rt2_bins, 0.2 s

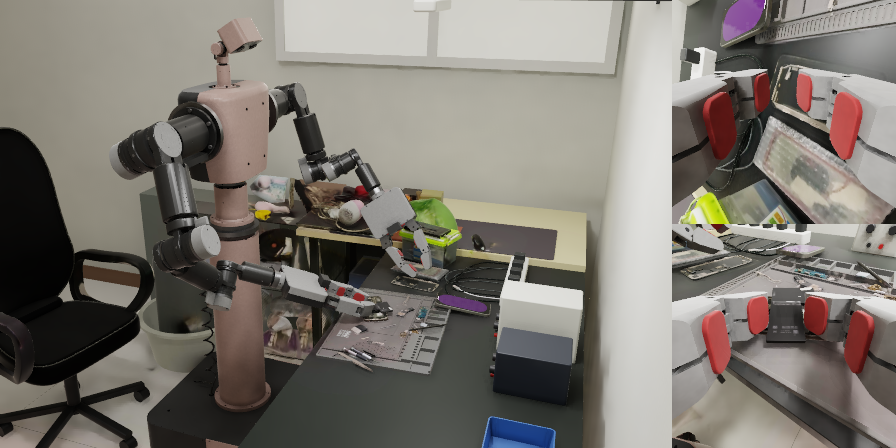R 470 -91 21, 77 51 -38, 54 -84 -2, 27. L 571 128 47, 61 -29 -74, -79 -17 -59, 34. Camera 945 -1681 868, -32 88 -34, 94 34 0

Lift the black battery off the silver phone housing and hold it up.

0 130 129 126 128 128 128 213 128 127 124 143 121 108 183
